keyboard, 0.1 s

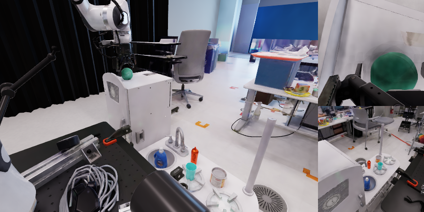R -182 216 861, 0 100 1, 54 -1 84, 87. Camera 619, 0 43 90, 100 0 0

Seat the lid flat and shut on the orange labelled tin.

> r14
